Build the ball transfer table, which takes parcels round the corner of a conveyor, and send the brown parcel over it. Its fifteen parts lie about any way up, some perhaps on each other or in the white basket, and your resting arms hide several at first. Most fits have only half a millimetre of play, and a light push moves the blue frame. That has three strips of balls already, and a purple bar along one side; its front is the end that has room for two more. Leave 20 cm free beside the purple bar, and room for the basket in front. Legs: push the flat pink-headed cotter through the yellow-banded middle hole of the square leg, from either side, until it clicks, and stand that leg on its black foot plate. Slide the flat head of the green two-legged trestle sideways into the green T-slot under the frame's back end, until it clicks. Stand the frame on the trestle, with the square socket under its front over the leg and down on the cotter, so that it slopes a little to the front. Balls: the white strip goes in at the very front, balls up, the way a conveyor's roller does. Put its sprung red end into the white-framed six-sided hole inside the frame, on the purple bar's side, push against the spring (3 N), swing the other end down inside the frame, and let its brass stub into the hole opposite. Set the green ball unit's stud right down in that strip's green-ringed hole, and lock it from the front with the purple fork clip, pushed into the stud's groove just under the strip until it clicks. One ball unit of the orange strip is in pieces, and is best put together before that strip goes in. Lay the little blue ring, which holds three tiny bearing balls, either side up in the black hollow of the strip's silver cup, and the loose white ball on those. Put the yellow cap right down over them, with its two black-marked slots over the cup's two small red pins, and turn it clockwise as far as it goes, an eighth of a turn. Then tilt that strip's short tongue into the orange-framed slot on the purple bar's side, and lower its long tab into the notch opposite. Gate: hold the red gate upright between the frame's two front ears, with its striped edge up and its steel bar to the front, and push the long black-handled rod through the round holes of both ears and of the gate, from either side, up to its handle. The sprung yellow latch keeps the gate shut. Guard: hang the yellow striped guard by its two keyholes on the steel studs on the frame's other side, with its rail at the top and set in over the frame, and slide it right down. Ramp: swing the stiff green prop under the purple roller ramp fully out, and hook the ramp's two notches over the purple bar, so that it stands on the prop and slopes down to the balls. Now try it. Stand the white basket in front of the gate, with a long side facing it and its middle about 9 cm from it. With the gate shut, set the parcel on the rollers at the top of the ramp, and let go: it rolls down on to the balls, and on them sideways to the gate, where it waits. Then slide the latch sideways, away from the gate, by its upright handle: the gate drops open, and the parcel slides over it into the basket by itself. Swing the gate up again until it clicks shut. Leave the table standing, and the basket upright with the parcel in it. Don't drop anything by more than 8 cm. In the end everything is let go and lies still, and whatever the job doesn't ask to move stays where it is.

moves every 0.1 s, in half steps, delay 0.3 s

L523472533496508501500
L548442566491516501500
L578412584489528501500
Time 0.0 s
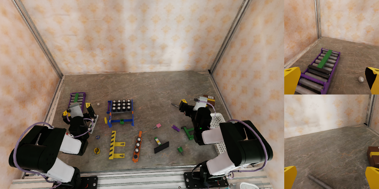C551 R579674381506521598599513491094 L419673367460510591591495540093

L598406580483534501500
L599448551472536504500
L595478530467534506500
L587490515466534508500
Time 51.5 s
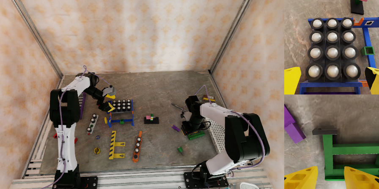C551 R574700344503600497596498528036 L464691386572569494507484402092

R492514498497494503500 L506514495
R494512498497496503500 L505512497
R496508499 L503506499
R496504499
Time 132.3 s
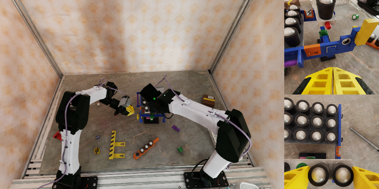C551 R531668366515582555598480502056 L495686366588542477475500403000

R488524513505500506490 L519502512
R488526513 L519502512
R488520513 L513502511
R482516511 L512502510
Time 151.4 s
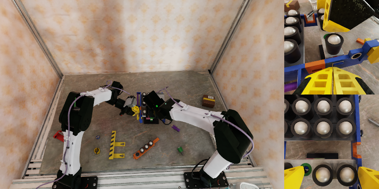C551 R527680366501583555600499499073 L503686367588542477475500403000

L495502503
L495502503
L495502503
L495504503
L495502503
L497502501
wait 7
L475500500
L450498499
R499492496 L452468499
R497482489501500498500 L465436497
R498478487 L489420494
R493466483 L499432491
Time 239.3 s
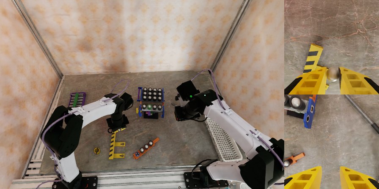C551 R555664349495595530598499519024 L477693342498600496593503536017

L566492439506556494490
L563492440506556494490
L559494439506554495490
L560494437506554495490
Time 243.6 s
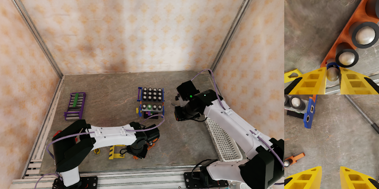C551 R555664349495595530598499519024 L501701313500600499592499462017

L500490500499500502509
L498478499
L496454501
L494432505
L474422515503498497524
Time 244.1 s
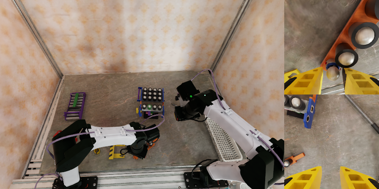C551 R555664349495595530598499519024 L501701313501600499592499462028

L448420523505500491524
L426422529507498490512
L409444521507500492500
L403464513508502496500
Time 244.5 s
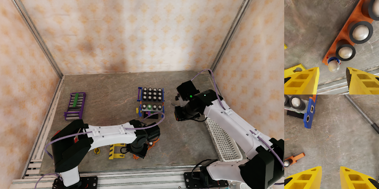C551 R555664349495595530598499519024 L499694315502600500593498462051

L402478511508504496500
L432480508508504496500
L437482507510506495500
L431486505512506495500
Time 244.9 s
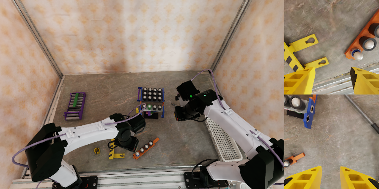C551 R555664349495595530598499519024 L485689319505600503594496465051

L414488506514504494500
L438484510515502492500
L443490507517504493500
L439500501518506495500
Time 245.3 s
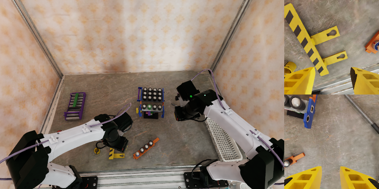C551 R555664349495595530598499519024 L472689319506600505594496465051

L425506497520504496500
L442498503520504496500
L456498507520504498500
L464502507519504500500
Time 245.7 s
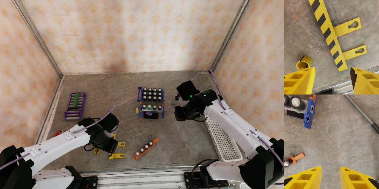C551 R555664349495595530598499519024 L461691317508599509594496466051

L465506506517502499500
L468502507517502499500
L475498511517502499500
L480496510517502499500
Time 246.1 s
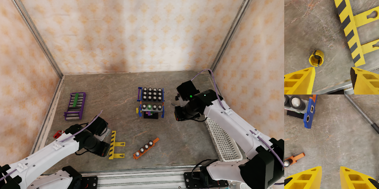C551 R555664349495595530598499519024 L454692315509599513594496465051

L482496511516502501500
L484496512515502500500
L484496512515500500500
L482496511515500500500
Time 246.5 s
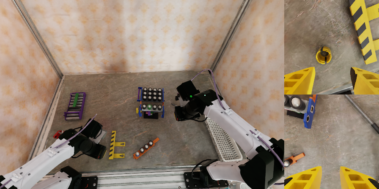C551 R555664349495595530598499519024 L450694314509598516594497465051

L488494513515500500500
L493492515513500500500
L497490516513500500500
L497490516511500499500
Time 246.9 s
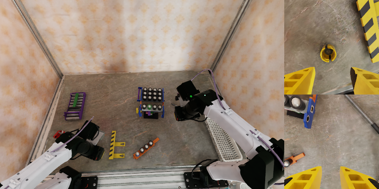C551 R555664349495595530598499519024 L448695313509598518594498465051

L497490516511500499500
L497490516511498499500
L500490513510500501500
L499494510506500500500
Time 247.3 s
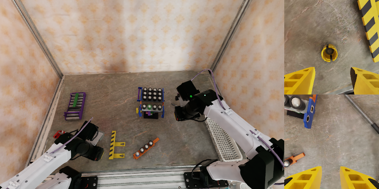C551 R555664349495595530598499519024 L447695314509598519593498464051

L498496506
hold
hold
hold
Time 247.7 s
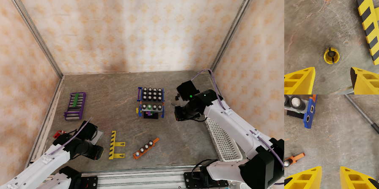C551 R555664349495595530598499519024 L447694315509597523593499464051

L501516504
L501530509499500502500
L501538509
L501528509
L503524509
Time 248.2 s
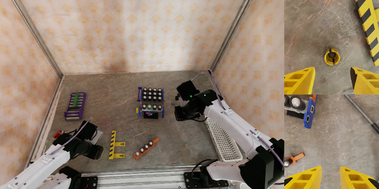C551 R555664349495595530598499519024 L447695316510597524593499464051

L503522509
L502524507
L501524504
L501524504
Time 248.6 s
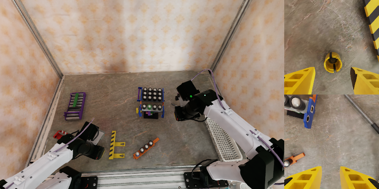C551 R555664349495595530598499519024 L447699317509597523593500464051

L503522505
L501522504
L501516503
L500510500
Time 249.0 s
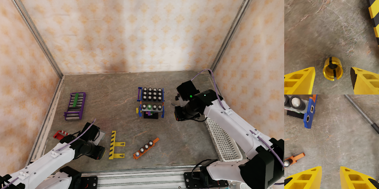C551 R555664349495595530598499519024 L448702318509597523593500464051

L501508498
L499508497
L497508495
L498508493
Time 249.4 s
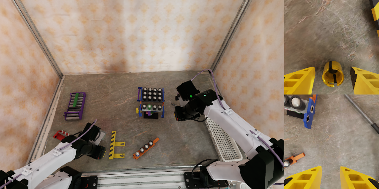C551 R555664349495595530598499519024 L448704319509597524593500464051

L497506495
L499504496
hold
hold
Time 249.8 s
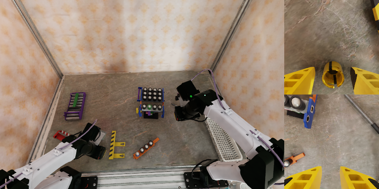C551 R555664349495595530598499519024 L448705318509597523593500464051

L500500500500500500460
L500500500500500500460
L500500500500500500469
L500500500500500500474
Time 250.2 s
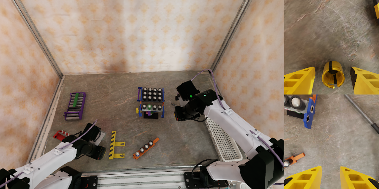C551 R555664349495595530598499519024 L448705318509597523593500464041

L500500500500500500474
L500500500500500500474
L500486500
L499470497
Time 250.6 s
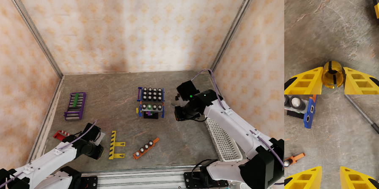C551 R555664349495595530598499519024 L448705318509597523593500464027

L499440497
L499410502
L501422503
L497454495
L494484486492500504490
L494490486492500504490
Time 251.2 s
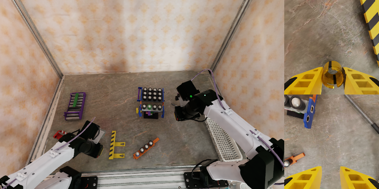C551 R555664349495595530598499519024 L448697319510596525593500464027

L498488493
L498486499
L499486502
L501488503
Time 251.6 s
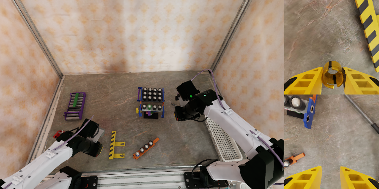C551 R555664349495595530598499519024 L448695318509597523593500464027

L502494501
hold
hold
hold
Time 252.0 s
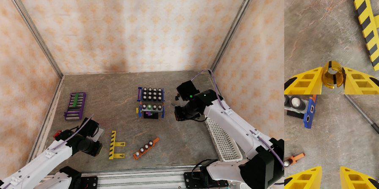C551 R555664349495595530598499519024 L448694318508597523593500464027

hold
R490490497508492509519 L522480509496496486490
R479480493514486517519 L546460515489492475490
R477478493517484520510 L550456514488492473490
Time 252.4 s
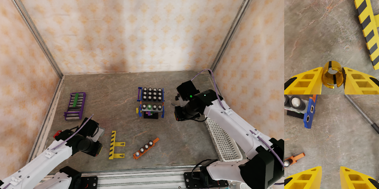C551 R555664349495595530598499519024 L448693318508597523593501464027

R472472489519480525500 L562454509482492465490
R468472490521476528500 L566456502477492459490
R469478492517478524500 L561462499476492463490
R466474493519476525500 L565458500475492460490
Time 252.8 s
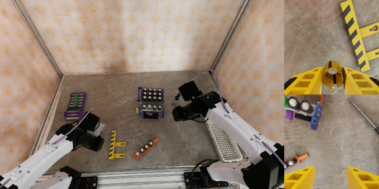C551 R552661349486592536597505524043 L453686322516596522594492467027

R464472493521474528500 L571452500474492458490
R468474494519476525500 L563458499477492461490
R466470493523476528500 L567452500475492459490
R462466494524474529500 L571450500474492456490
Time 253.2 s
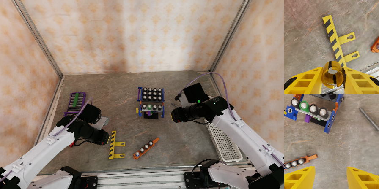C551 R549658347472587540593514535043 L462679325530594514592475471027

R464470493521476528500 L566452502475494460490
R462464494523474528500 L570448504475494459490
R460462494524474531500 L574444505474494456490
R463468492523476528500 L568450503477494459490
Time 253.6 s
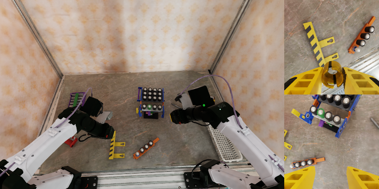C551 R545654345458580544587521545043 L470671327545589509588458477027

R463462492524474529500 L572446504476494457490
R461458492526472531500 L578440506477494455490
R464462495524474529500 L573442509480496456490
R461458490526472529500 L577436514481496454490
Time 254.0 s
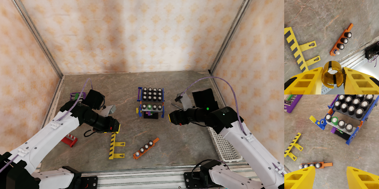C551 R541650344445571545579527555043 L478664329557582504581444486027

R459456489528472532500 L581432517480496452490
R463458490526474529500 L577436516483498455490
R464454488528474530500 L579432517484498453490
R462450488530472533500 L581426517482498450490
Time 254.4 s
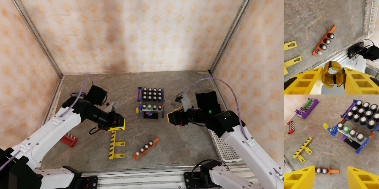C551 R537647343434561544571531563043 L485657331568573501573432495027

R466454489528474530500 L574432519485498453490
R464452487528472530500 L576426520486498451490
R463448484530472533500 L577420520484498451490
R468452483528474530500 L572426519485500453490
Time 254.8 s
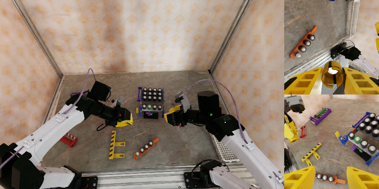C551 R532643342422547541559534574043 L496649334581559498559419505027

R469452484526474529500 L568430517487502456490
R471452485524476529500 L560434517490502459490
R474458483521478526500 L555440511491504462490
R478464484518482523500 L548448509492504466490
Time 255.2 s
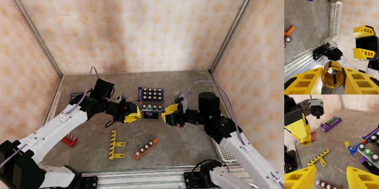C551 R529640341414535537548532581043 L503642336589546499546412513027

R481468486515484519500 L541460505495506471490
R485474487512488514500 L531476501496506480490
R485478487512486514500 L522490497497508484490
R483480486512486516500 L514498494497508489490
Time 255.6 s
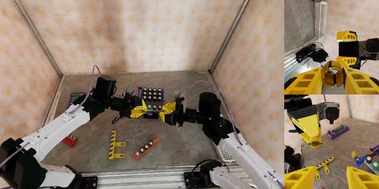C551 R526635340408523532538530588043 L510633339595532501531407519027

R482480484512484516500 L511502493501510492490
R480480483512484516500 L509506490501510492490
R478478483514482517500 L509508490501510492490
R480482483510484516500 L509508492500508494490
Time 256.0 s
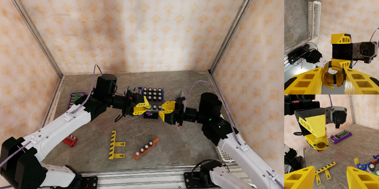C551 R524633339406516530534528590043 L512630340596529501528406521027

R486486485507486511500 L508502496501506496490
R490490486506490508500 L505494497503504497490
R492494487505490506500 L501494498
R493498489503492505500
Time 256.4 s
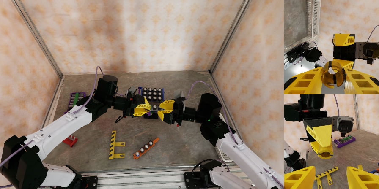C551 R523631339404510526528526593043 L513632339596527497527406521027

R493500489501492504500
R495502490
R496500492
R497500497
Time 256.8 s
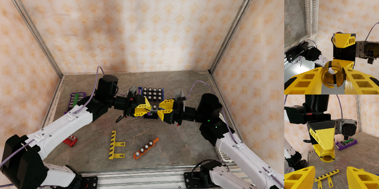C551 R522630338403508524526525593043 L513631339597525497526405520027

hold
hold
hold
hold
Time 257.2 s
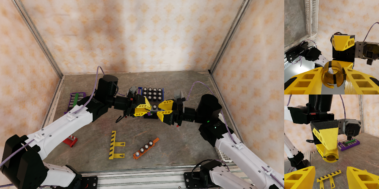C551 R522630337403506522523525594043 L513631339597525497526405520027

R493504502
R486504504
R482504505
R484502512
R485498514502506501500
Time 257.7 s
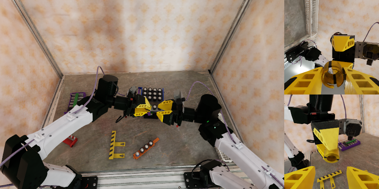C551 R521630337402506521522525594043 L513631339597525497526405520027

R486498517502508501500
R491496516502508501500
R495492515504508501500
R497492516504510501500
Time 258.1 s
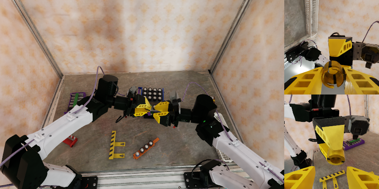C551 R517631336402507517519526595043 L513631339597525497526405520027

R500490515504508501500
R500492513502508501500
R502492513502508501500
R502492513502508501500
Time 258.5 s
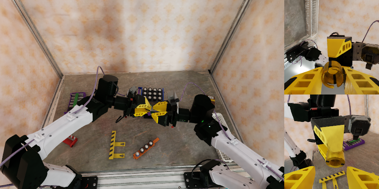C551 R516632336402507518519526595043 L513631339597526497526405520027

R501492511502506501500
R502492507
R501492504
R499492502
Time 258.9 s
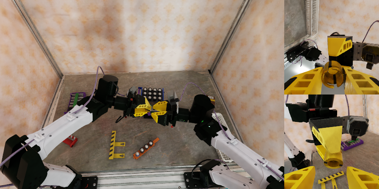C551 R516632337402507520521526594043 L513632339597526496526405520027

R499492502
R500492500
R500492500
R500492500
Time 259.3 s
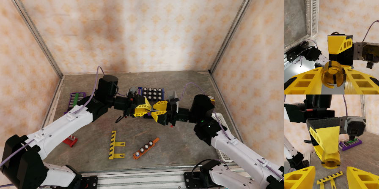C551 R516632338403507521522526594043 L513632339597526497526405520027

R500492500
R500494500
hold
hold
R494502500
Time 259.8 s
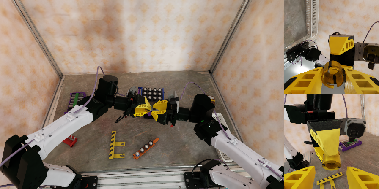C551 R516631338403507521522525594043 L513632339597526497526406520027

R489502503
R482502503
R484498503
R491498503
R497496503
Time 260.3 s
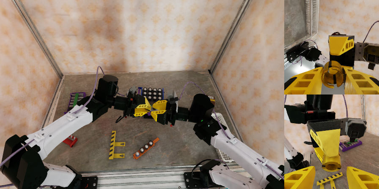C551 R515631338402507520521526594043 L513632339597526497526405520027

hold
hold
R493500502
R487500502
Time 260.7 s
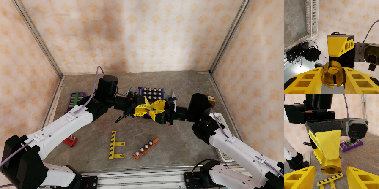C551 R514631338402507521522526594043 L513631339597526497526405520027

R484500503
R486500504
R494498505
R497498503
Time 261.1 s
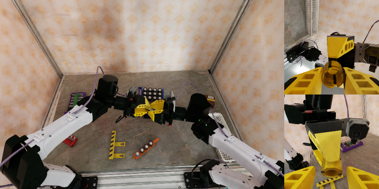C551 R512631338402507520521526594043 L513631339597526497526405520027

hold
hold
hold
hold
